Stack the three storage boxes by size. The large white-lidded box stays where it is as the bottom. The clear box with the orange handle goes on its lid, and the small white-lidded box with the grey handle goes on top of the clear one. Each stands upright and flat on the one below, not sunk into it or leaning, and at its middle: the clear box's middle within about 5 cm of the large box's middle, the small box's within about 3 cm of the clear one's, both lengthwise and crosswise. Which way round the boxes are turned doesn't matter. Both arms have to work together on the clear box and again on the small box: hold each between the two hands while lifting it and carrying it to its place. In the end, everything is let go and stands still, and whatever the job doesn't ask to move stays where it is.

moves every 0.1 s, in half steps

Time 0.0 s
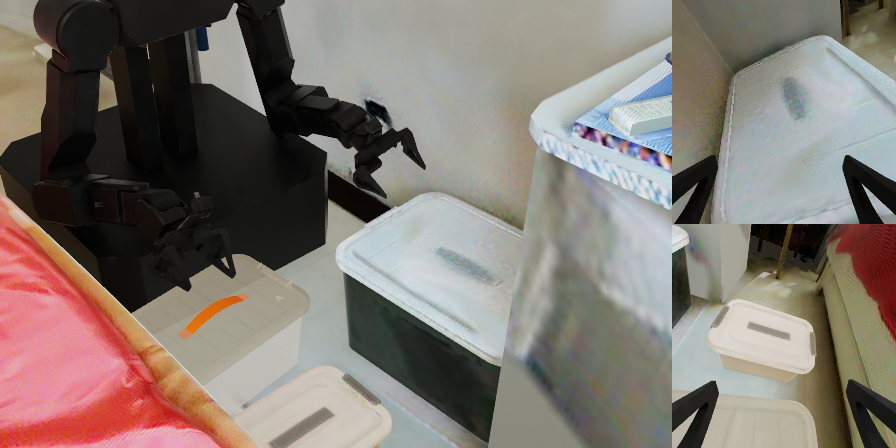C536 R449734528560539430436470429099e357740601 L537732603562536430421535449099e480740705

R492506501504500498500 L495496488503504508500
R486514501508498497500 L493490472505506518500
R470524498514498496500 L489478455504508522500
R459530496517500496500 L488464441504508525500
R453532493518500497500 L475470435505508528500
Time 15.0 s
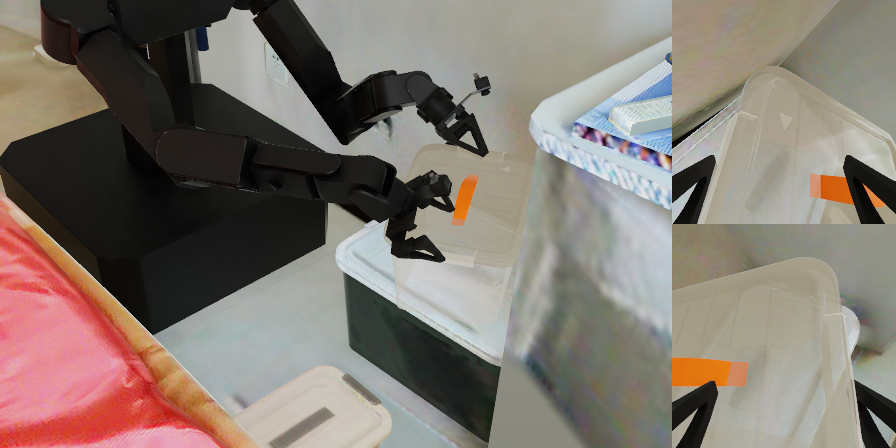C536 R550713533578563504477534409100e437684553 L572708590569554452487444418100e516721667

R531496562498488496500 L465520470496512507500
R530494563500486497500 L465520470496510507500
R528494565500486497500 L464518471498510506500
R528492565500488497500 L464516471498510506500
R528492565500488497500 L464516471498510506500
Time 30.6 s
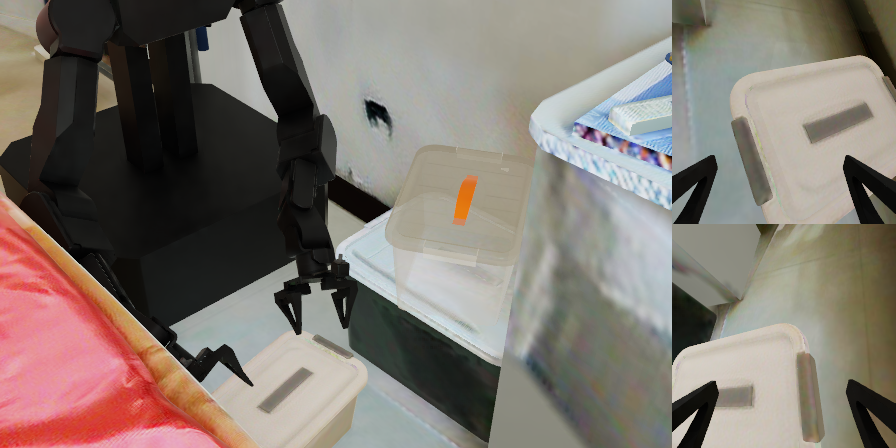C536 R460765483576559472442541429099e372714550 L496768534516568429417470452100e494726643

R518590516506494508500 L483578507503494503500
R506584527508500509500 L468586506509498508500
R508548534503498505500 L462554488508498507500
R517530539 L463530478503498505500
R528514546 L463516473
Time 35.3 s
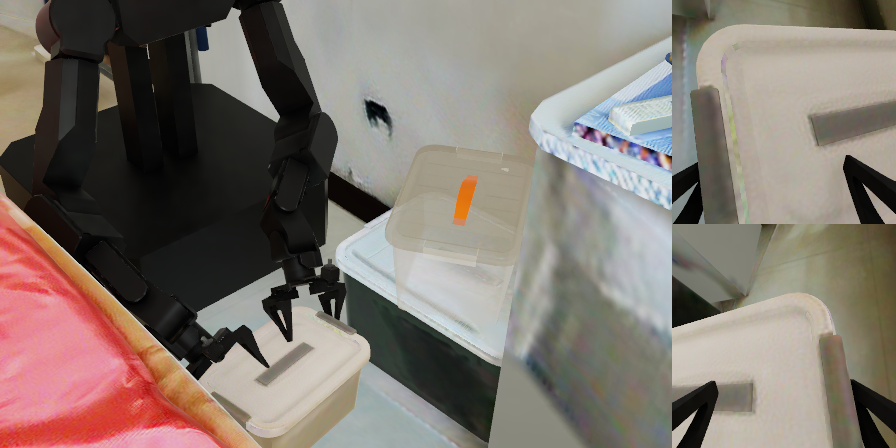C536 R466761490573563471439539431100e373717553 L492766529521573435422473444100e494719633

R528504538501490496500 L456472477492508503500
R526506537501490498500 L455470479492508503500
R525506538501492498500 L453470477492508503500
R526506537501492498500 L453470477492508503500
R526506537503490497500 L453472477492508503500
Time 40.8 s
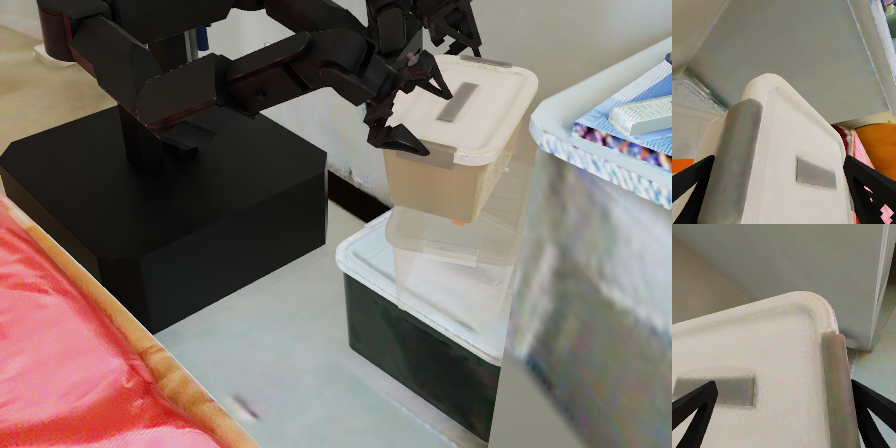C536 R542655524580560500464548420101e434657545 L563650571557543430479425437100e535681648

R578516614498474499500 L500536530493496505500
R574522616498474499500 L499542528493498505500
R571526613498474499500 L496544526493498505500
R555518601498478499500 L486538509496502505500
R544522592501480498500 L480538498497506503500e473552492
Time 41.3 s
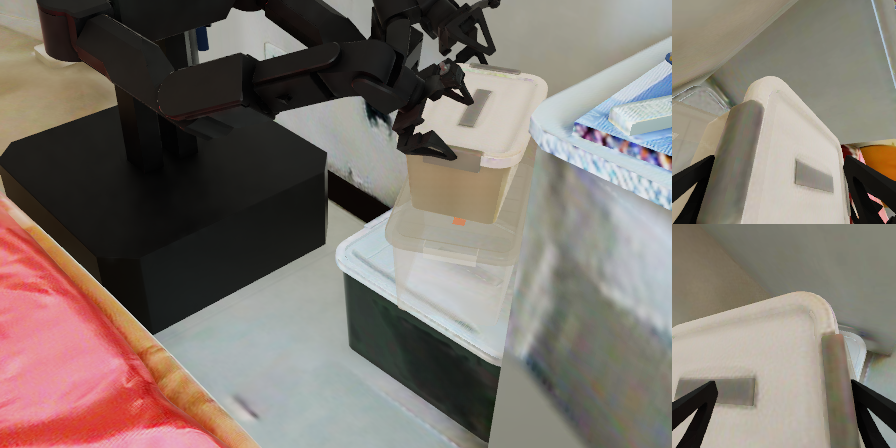C536 R552662533580560506470547417101e441656550 L569658582563542434486423438100e534690655

R541522589500480497500e524504524 L477536493497508500500e467556487
R538526584500482497500e523502523 L471542488498508506500
R529530573497484500500 L465544477499512507500
R524520569498484499500 L463530473497512503500
R523522568500484500500 L463528473496512505500
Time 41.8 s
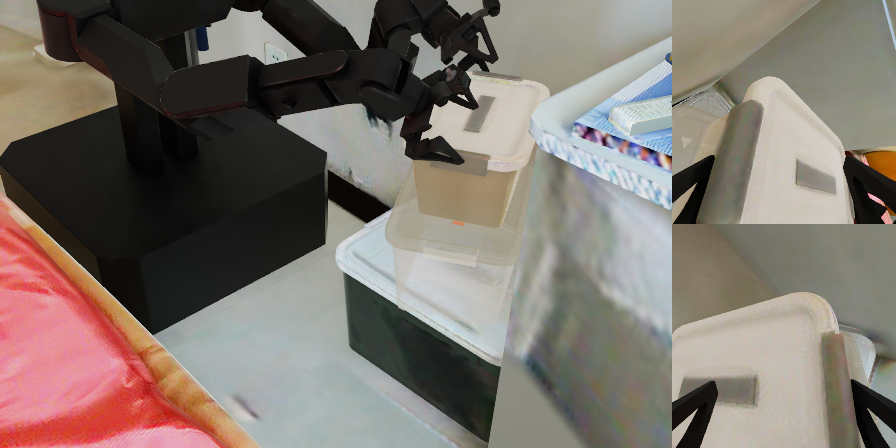C536 R554666536580559507473548416101e442656551 L571663585565541436487423438100e531697656

R523520568500484500500 L463524473498512506500e469532475
R523518568500486500500 L463520470499512504500e468530472
R523516568500486497500 L464520468498512506500
R521518569498484499500 L467526471498512506500
R520520571498484499500 L468528472499512504500
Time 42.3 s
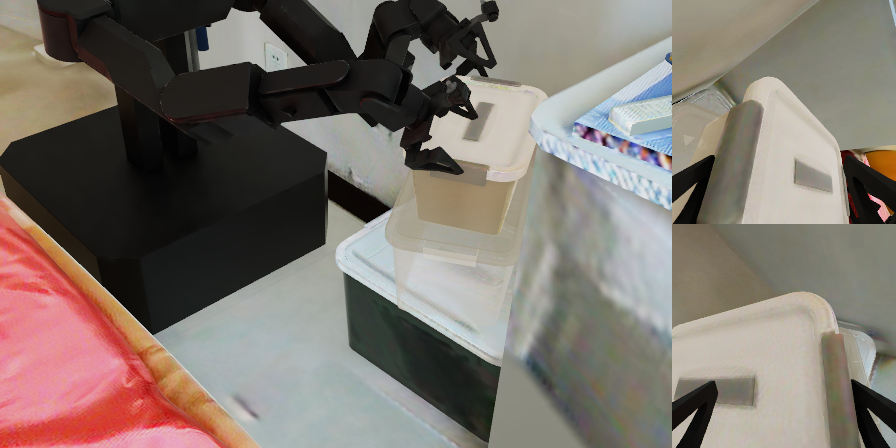C536 R554670536580560508472548417101e442658551 L571666585565540436487422438100e528702654

R521512569497484497500 L466528472499512504500
R520510568498484499500e512506511 L464522471499512507500
R518510567498484499500e512504511 L463516470498512506500
R517510566499486502500 L464512468499514504500e479516479
R520508565499486502500 L464512468499514504500
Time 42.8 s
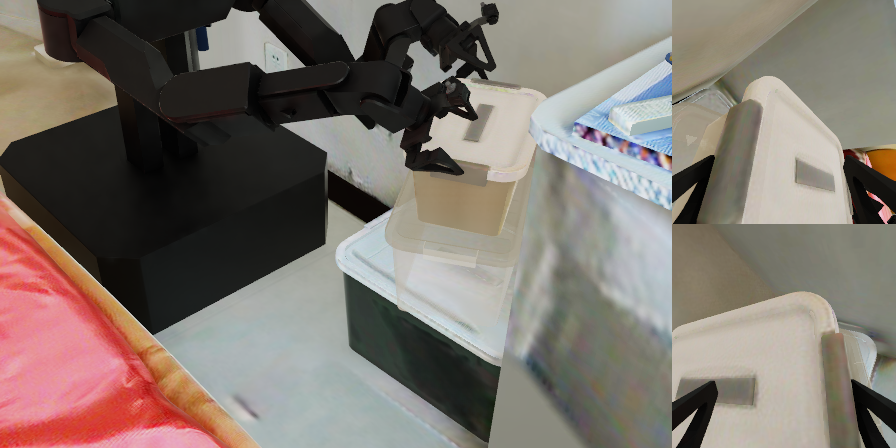C536 R555671536580559507472548417100e442658551 L571667585565540435487422438100e527703654

R520506568500484500500 L465516470498510506500
R520506568498484499500 L465518470499510507500
R520506568500484500500 L465518470500512506500
R520506568500486500500 L465516470500512506500
R520506568500486500500 L465516470500512506500
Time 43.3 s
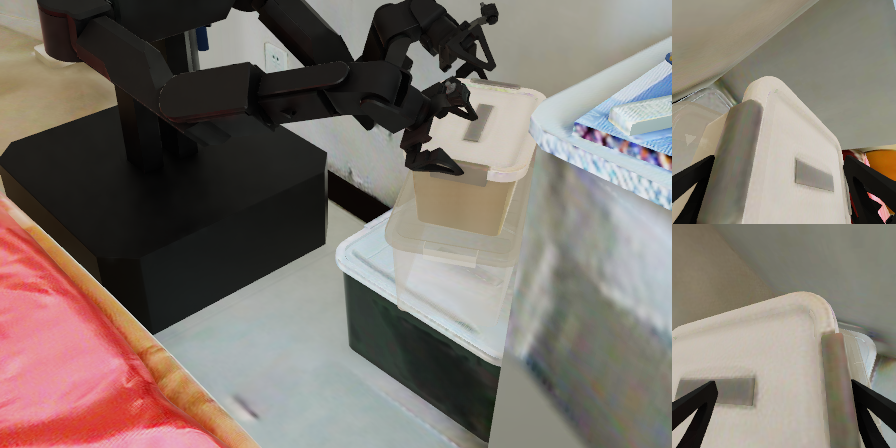C536 R555671536580559507473548416100e442658551 L571667585565540435487422439100e526704653

R520506568500484500500 L467516471499512504500
R520506568500484500500 L467516471499512504500
R520506568500484500500 L465516470499512504500
R520506568500486500500 L465516470500512506500
R521506567500486500500 L465516470500512506500
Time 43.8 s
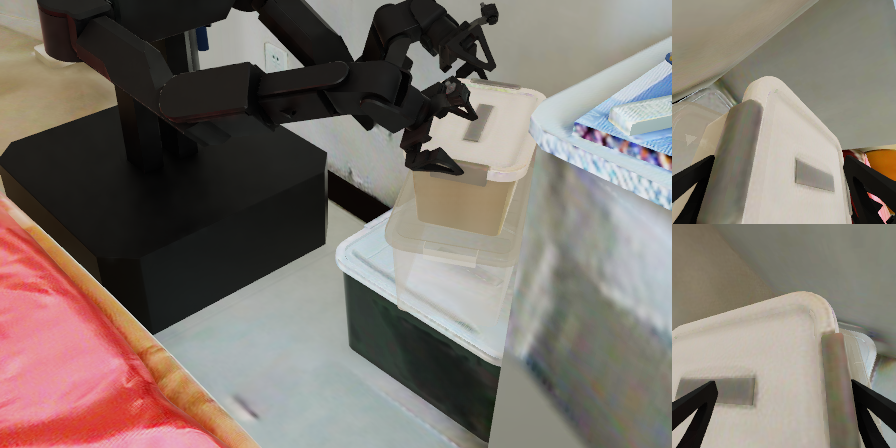C536 R555671536580559507473548417100e442658551 L571667585565540435487422439100e526704654

R515506550500484500500 L471516482499512504500
R511506533500484500500 L474514496499512504500
R503504508500488500500 L480514514499510504500
R496504483500492500500 L491510529500506503500
R486484477 L494486534497502497500
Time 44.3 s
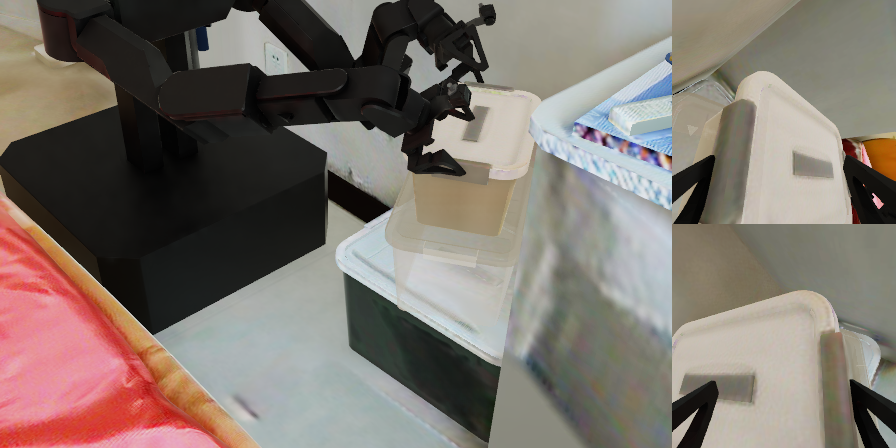C536 R554671535580559514480548414100e441657550 L568667587560541432485422440100e527705657

R478460473 L492466536495498490500
R461444490496500502500 L471468539491496486500
R447444493 L457480542490496484500
R446454503493498496500 L452490540492498485500
R469478510495496496500 L468512525498500493500
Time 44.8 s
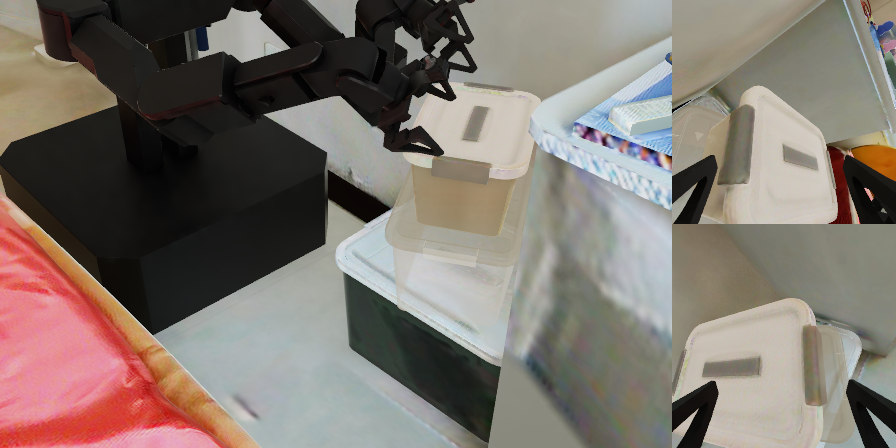C536 R544658531579560510477545414100e434654544 L563660596567529432479420444100e528705662

R477496520498494499500 L472512520500502494500e484526510
R472504513 L473510522498500496500e482526508
R471500512 L472514520497500497500
R472498499 L475512516
R479502503499500502500 L478510516498500499500
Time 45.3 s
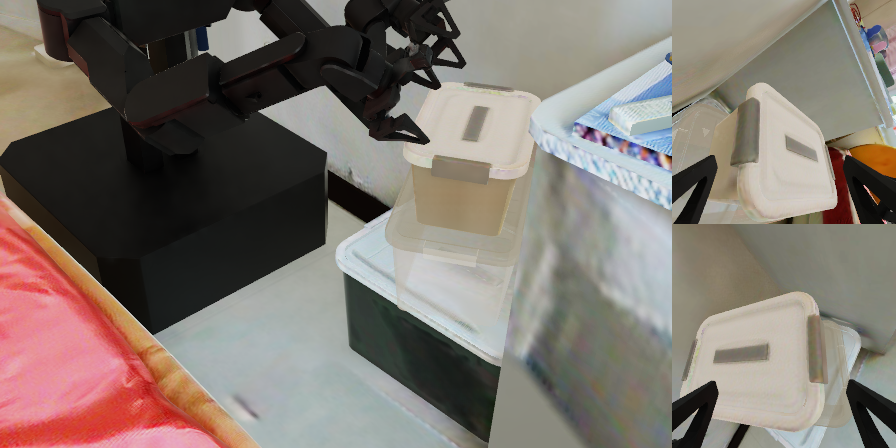C536 R539655533579560511478545414100e430656541 L558659601569525432476420446100e527708664

R483506507 L481512513e483522504
R485508508 L484514512500500497500e480526504
R483510504 L484516510
R482512500 L482514508
R486512501 L486510509497502500500
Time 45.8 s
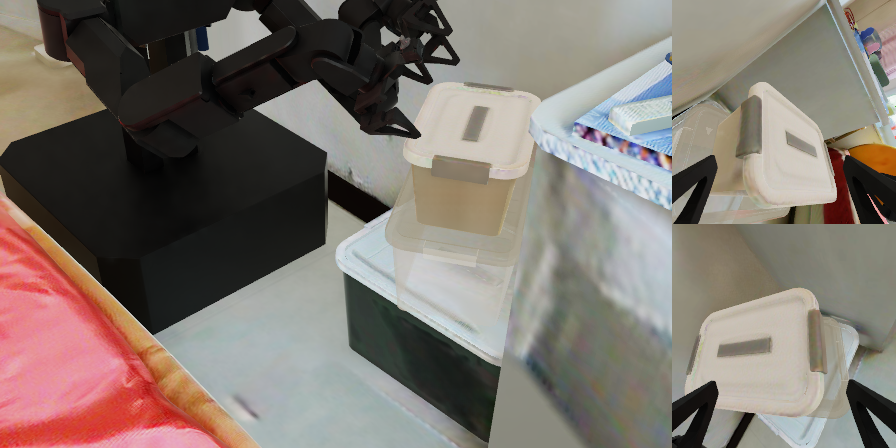C536 R536653534579560511478545413100e427656540 L556659604570523432474420446100e526710665

R492512501 L492512506e481522497
R496514502 L493518502e483520495
R496516502 L494516500
R496516502 L494514500
R497516500 L494512500
R497516500 L494512500
R497516500 L494512500
R497516500 L494512500
R497516500 L496512502
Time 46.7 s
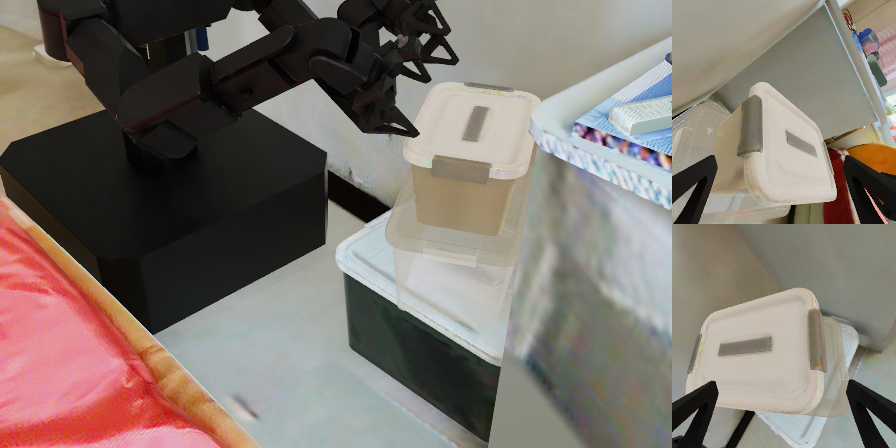C536 R535653534579560511478544413100e427657540 L555660604570522432473420447100e525711665

R497516500 L494512500
R497514500 L497510500
R497506500 L497508500
L497508500
L497508500
L497508500
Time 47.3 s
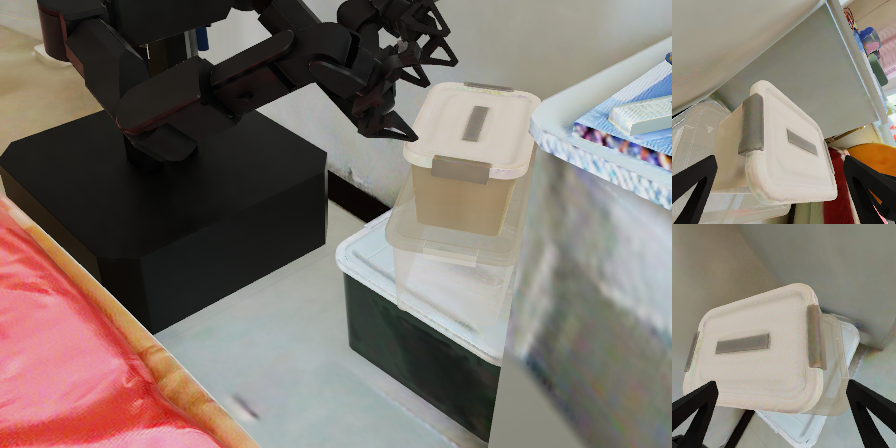C536 R535655534579560511478545413100e427658540 L555660604570523432474420447100e524711665

L497508500
L497504500
hold
hold
hold
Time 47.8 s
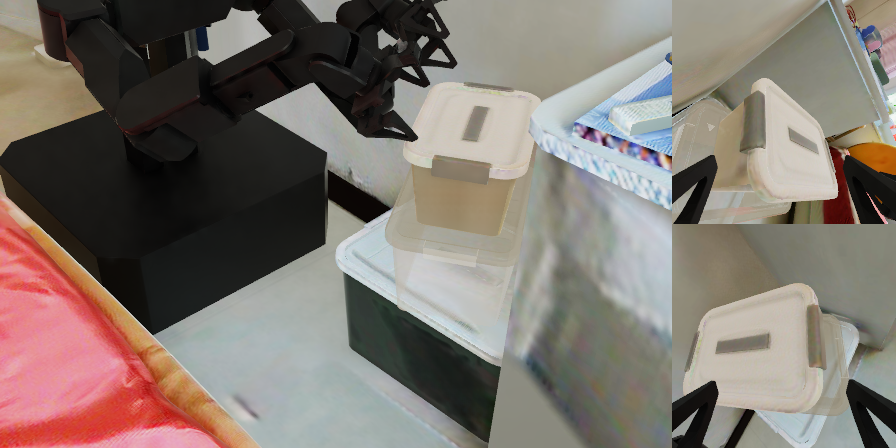C536 R535655534579560511478545413100e427658539 L555661604569523432474420447100e524712665

hold
hold
hold
hold
hold
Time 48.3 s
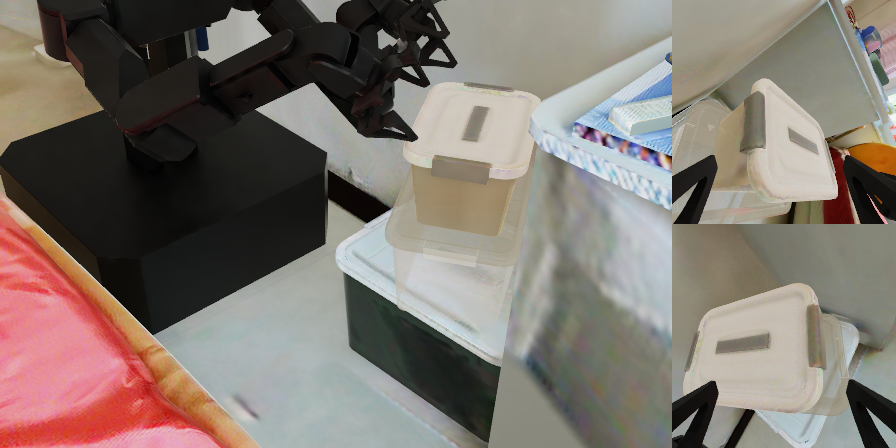C536 R535655534579560511478545413100e427658539 L555661604569523432474420447100e524712665

hold
hold
hold
hold
hold
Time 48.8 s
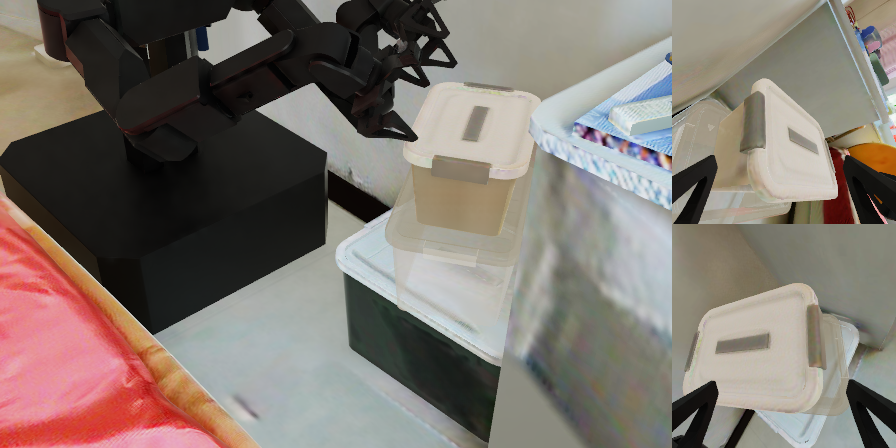C536 R535655534579560511478545413100e427658539 L554661604569523432474420447100e524712665

done
